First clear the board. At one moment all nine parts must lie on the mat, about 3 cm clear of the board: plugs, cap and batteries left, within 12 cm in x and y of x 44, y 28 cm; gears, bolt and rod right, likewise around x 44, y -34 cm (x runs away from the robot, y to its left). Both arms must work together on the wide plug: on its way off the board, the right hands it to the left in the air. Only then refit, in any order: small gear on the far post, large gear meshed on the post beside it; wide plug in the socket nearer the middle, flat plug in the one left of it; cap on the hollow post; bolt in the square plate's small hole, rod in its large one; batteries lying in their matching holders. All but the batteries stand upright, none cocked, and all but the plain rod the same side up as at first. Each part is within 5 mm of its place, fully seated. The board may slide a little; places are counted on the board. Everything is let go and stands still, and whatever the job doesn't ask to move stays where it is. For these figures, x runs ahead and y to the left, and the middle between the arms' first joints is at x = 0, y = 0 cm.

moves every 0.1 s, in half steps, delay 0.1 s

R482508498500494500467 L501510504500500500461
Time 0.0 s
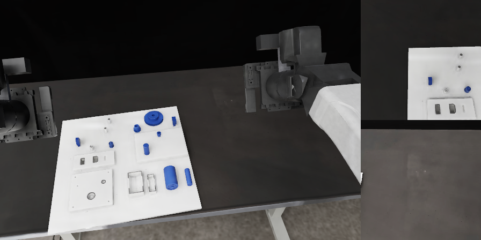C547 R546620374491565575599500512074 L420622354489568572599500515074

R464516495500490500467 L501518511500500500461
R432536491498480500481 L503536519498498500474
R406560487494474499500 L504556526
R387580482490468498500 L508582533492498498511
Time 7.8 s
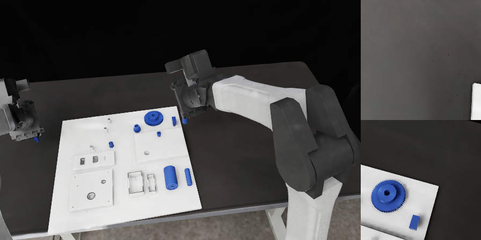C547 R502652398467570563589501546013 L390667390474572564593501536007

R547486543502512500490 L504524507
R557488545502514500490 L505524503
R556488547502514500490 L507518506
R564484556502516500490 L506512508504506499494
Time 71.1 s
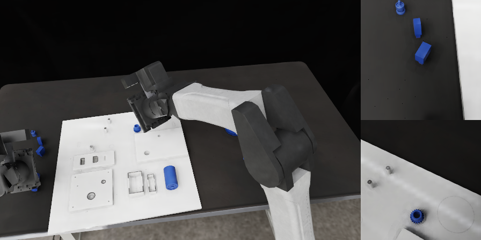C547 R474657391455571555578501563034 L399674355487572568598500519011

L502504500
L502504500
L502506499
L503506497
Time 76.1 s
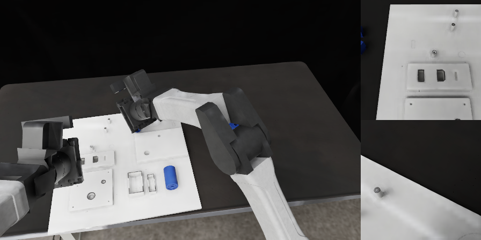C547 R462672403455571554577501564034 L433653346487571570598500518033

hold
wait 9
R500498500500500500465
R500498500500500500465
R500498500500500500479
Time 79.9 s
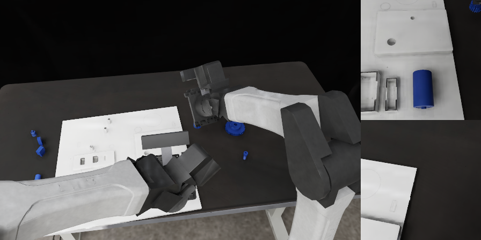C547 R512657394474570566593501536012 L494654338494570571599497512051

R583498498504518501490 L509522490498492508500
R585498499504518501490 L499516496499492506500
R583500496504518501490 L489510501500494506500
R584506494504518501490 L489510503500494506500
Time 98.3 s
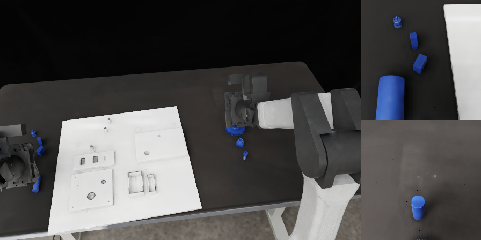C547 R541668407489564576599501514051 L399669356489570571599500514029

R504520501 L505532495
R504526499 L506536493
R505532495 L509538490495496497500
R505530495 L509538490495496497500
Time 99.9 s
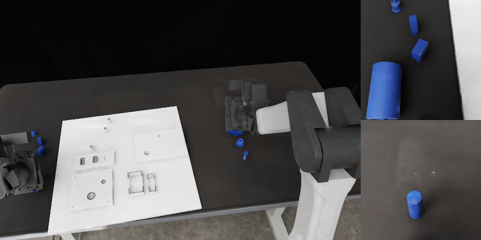C547 R542672407489562578599501513051 L400675355488571569599500516029

hold
hold
R499502498498500500460 L502500500500502500471
R499502498498500500460 L502500500500502500471
R500502498498500500462 L502500500500502498483
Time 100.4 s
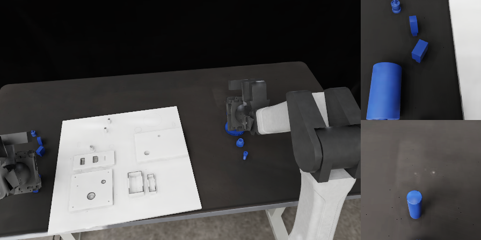C547 R542672407489562578599501513034 L400675355488571569599500516014

R500502498498500500471 L500500500500500500489
R500502500498500500471 L500500500500500500489
R500502498498500500471 L500500500500500500489
L496462507506500501490
L492424515511500505490
L501386513509500504490
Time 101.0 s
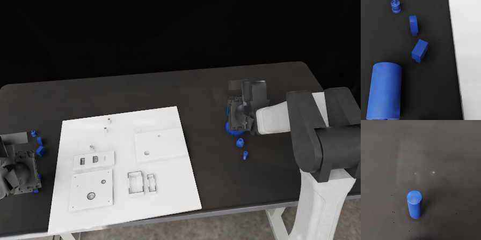C547 R542672407489562578599501513030 L400675355488571569599500516011

L509358513509500504490
L541390502503500503490
L570444483492498498490
L589496465481496493490
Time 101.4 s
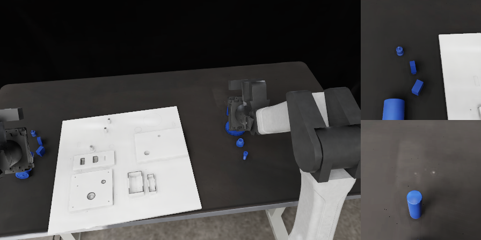C547 R542672407489562578599501513030 L402654360487563576599503514011

L588518461477492492490
L581516465483490496490
L576512470488488499490
L574508476490486499490
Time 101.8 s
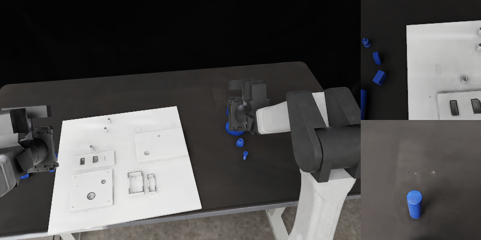C547 R542672407489562578599501513030 L418655358490569572599502511011

L572504483492486500490
L569502487492486500490
L569500489491486502490
L570500491491486502490
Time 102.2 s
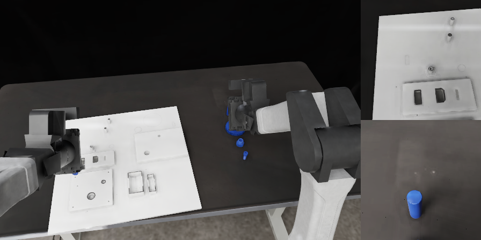C547 R542672407489562578599501513030 L433656356490571569599503511011

L569500495493486502490
L569498495495484503490
L569496495495484503490
L569494497495486503490
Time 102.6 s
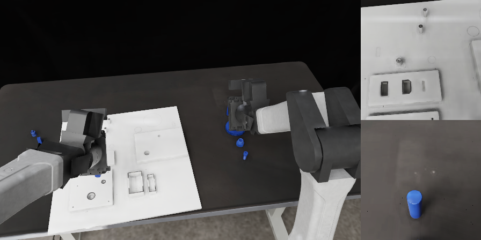C547 R542672407489562578599501513030 L448658356489574567599505511011

L571492497495486503490
L571492495495486503490
L570494493495486503490
L570496493495488503490
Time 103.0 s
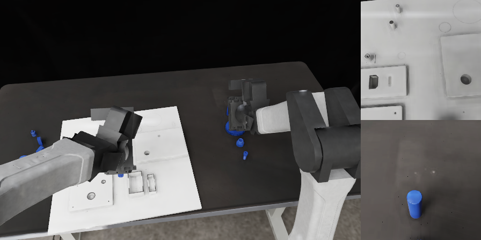C547 R542672407489562578599501513030 L462658356487575565599506512011

L568496492495488505490
L566496494497488505490
L541494494497488503490
L520512493497488503490
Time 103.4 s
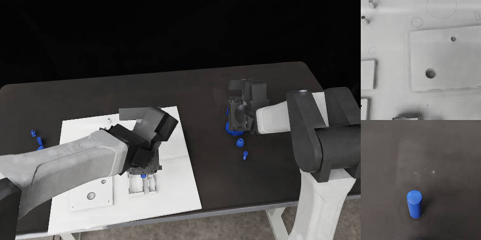C547 R542672407489562578599501513030 L476658355486576563599508513011

L504526493497490505490
L501534494496492507490
L503532495497494505490
L505524495
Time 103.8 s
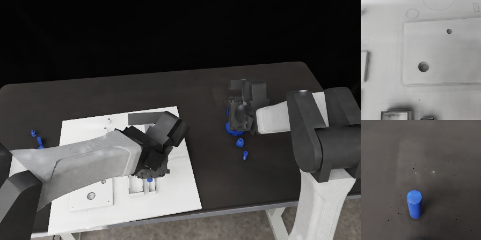C547 R542672407489562578599501513030 L478662354483577561598510515011

L502520499
L498520500
L496522501
L496522501
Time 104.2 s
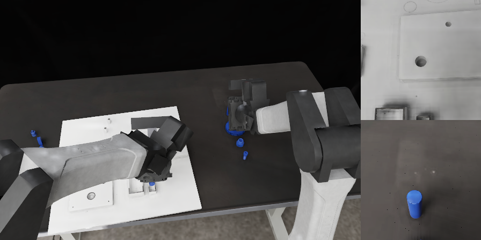C547 R542672407489562578599501513030 L479665353482578561598510516011

L498520501
L499518504
L499512504
L499506504
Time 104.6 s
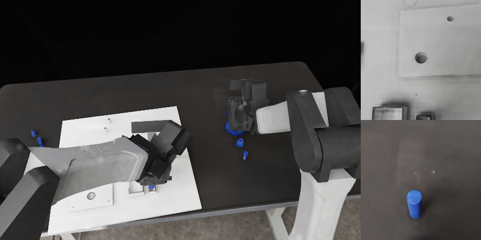C547 R542672407489562578599501513030 L479668353482578560598510516011

L498504501
L496502501
L496504499
L496504499
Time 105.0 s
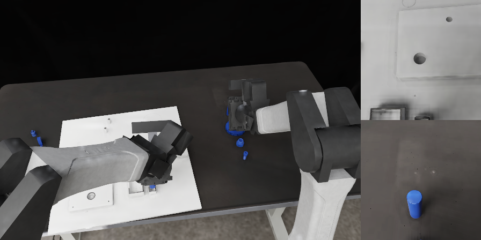C547 R542672407489562578599501513030 L479668354482577561598510516011

L496502499
hold
hold
hold
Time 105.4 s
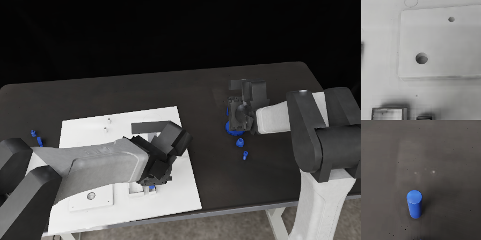C547 R542672407489562578599501513030 L479668354481577561598511517011

hold
L499510498
L495518495
L494524492
L494526492
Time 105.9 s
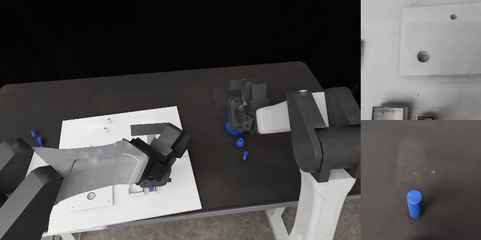C547 R542672407489562578599501513030 L478670353481577561598511517011

L495518497500500502490
L490516498
L493516494
L500518494494500500490
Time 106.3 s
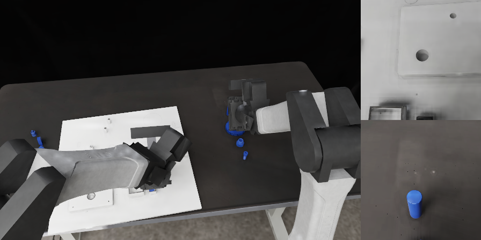C547 R542672407489562578599501513030 L479671353481576563598510517011

L497516497495500503490
L494512500495500505490
L498508500495500503490
L504506499494502500490
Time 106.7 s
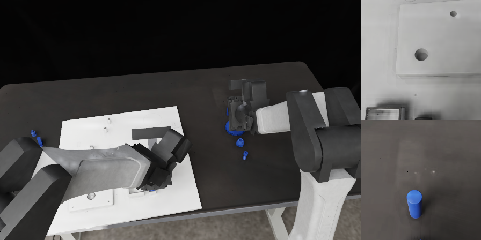C547 R542672407489562578599501513030 L479673354481576562598510518011

L500506498499502498490
L496506499505500497490
L497508497508500492490
L497510495509502488490
L496510493509502488490
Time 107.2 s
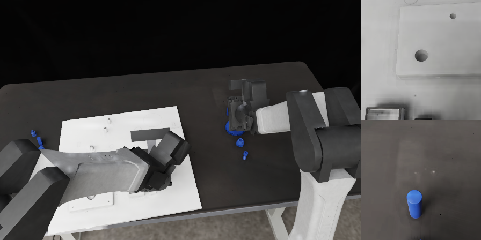C547 R542672407489562578599501513030 L479673354482574565598508518011

L494510492507502487490
L496510493504502493490
L496510493
L496510491
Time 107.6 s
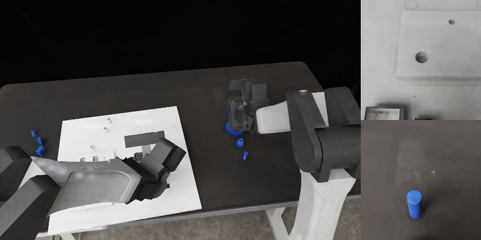C547 R542672407489562578599501513030 L479673354486570570598501518011

L494510492
L494510492
L494510492494502500490
L494510492494502500490
L496510493494502500490
R499472506504500501490 L497504495496502499514
R497442512508500500490 L499498498498502500514
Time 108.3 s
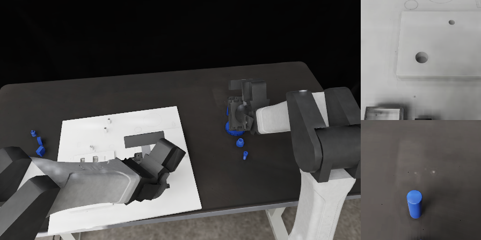C547 R542672407489562577599501513030 L479673354486570570598500518011

R496412516510500501490 L502494500500502498514
R494384515512500501490 L502494500
R493358521518500502490 L502492500
R489338526524498504490 L502492500
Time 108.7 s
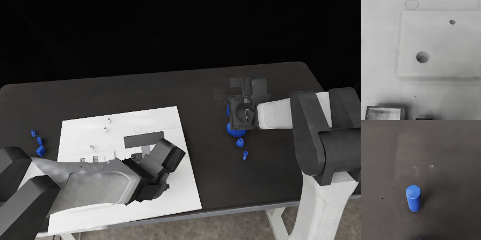C547 R543669405491567574599501512030 L479673354486570570598501519024

R455342524526488504490 L509458496503502495500
R420358515525476506490 L517424490509502490500
R395400508521470507490 L502414478506500491500
R389434505519468507490 L482416475505500495500
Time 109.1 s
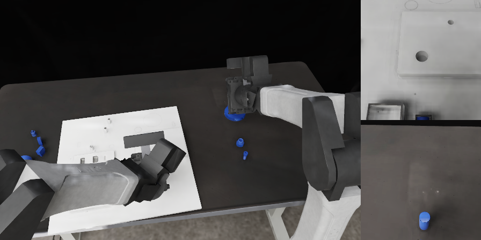C547 R537654406487563576599501517030 L479670352488569571598499518024

R395454506519468507490 L458432471
R422454515519474507490 L457458475
R420458521521474507490 L438478476494498507500
R411460525520472509490 L418490483494498509500
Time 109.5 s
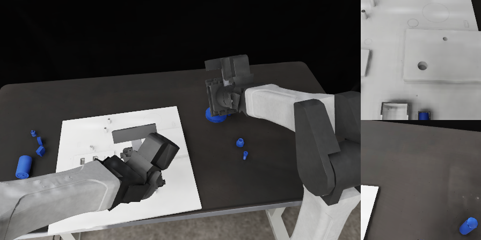C547 R523653403476564573595501530030 L477659349490566574598494518024

R397460525522470510490 L400492487494500509500
R406452528524472512490 L427490488495504505500
R404442529528472513490 L436486490495508503500
R403436533529472516490 L438488493495512503500
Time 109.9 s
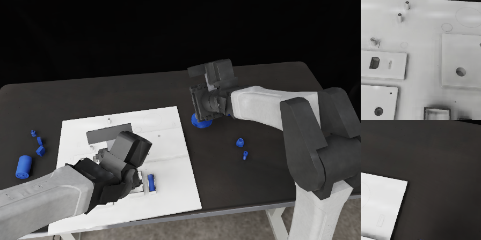C547 R512657401468566568591502541030 L463659348484567573597498524024

R390432536531468516490 L426492490495512503500
R404434536531474516490 L441490495498510501500
R399436530531472516490 L447488497500514500500
R398436528529472516490 L444488500500514500500
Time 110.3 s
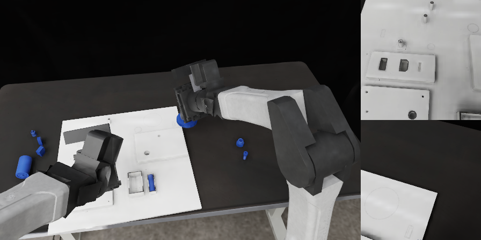C547 R501657401459563566586503551030 L451659347482568571597500525024

R387436529529468518490 L432488499500514500500
R404434529529472518490 L448486501502512500500
R402436527529472518490 L452486500502516500500
R399440524529472518490 L448488501502516500500
